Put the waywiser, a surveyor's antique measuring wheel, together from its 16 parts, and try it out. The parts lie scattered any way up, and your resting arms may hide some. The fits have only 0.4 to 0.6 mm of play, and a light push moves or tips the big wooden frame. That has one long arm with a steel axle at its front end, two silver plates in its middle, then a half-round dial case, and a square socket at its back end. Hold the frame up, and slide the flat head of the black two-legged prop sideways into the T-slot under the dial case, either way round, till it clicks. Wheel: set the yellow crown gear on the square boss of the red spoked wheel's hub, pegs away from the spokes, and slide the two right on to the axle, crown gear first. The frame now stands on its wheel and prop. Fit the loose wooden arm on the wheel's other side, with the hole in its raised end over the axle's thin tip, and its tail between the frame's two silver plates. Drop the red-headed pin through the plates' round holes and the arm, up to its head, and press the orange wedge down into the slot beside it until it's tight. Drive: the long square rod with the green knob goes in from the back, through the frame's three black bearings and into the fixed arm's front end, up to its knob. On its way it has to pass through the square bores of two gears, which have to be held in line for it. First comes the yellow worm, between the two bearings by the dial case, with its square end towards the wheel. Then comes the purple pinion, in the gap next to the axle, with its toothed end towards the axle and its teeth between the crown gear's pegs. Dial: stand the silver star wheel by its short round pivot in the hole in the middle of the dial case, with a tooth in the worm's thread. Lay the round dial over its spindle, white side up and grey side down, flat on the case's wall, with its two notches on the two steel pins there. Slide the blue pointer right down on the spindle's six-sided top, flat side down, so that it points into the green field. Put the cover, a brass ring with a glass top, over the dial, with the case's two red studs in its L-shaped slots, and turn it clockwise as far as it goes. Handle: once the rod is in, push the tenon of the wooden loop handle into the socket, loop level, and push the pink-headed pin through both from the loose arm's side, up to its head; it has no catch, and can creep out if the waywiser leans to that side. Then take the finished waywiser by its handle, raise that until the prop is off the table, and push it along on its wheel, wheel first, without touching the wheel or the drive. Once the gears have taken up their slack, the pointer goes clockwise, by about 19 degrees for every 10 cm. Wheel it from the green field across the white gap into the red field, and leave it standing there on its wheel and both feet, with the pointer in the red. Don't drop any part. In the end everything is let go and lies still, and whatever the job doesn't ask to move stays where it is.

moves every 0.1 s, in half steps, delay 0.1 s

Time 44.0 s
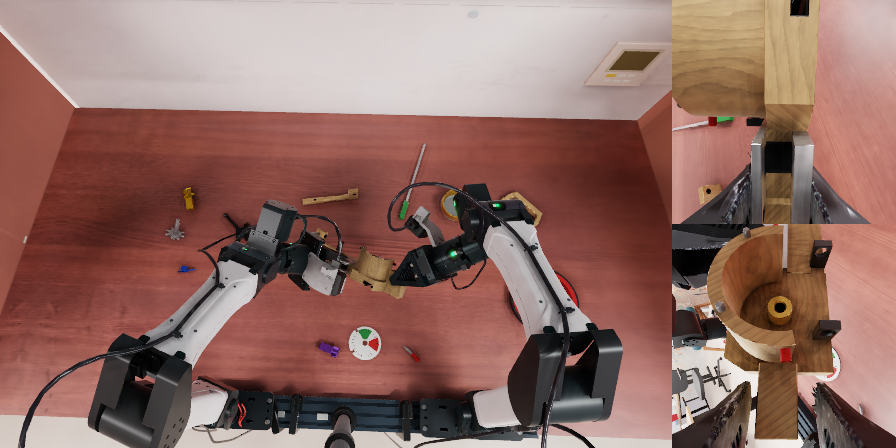C568 R525690295427566482561575527038 L498702309577563511468553421024

R490496498
R490494498
R492494501
R492494501
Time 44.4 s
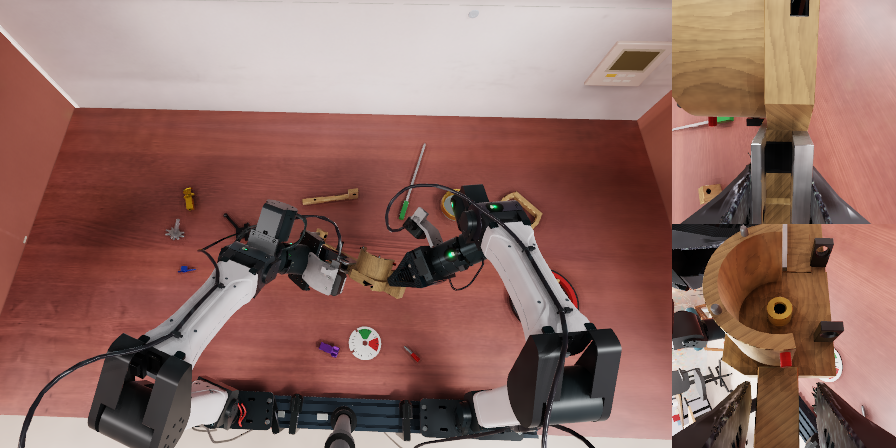C568 R524690295427565482560575526038 L498702309577563511468553421024

R496496501
hold
hold
hold
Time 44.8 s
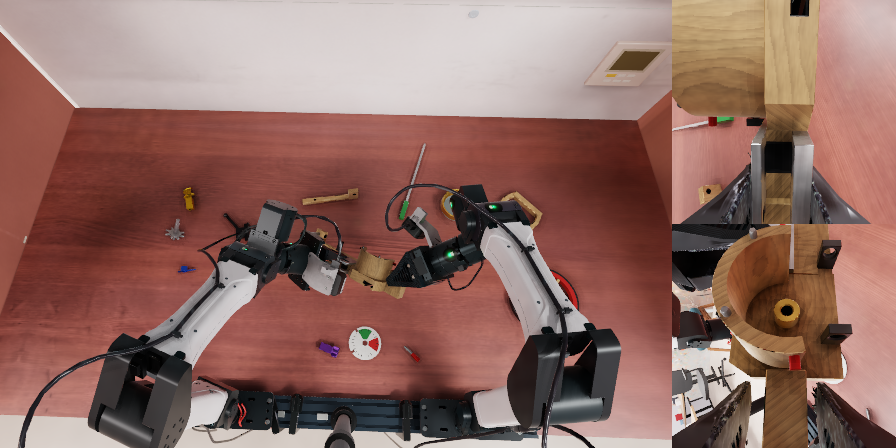C568 R523689295426564482559576526038 L498702309577563511468553421024

R500500500500500500462
R500500500500500500462
R500500500500500500481
R500500500502500500480
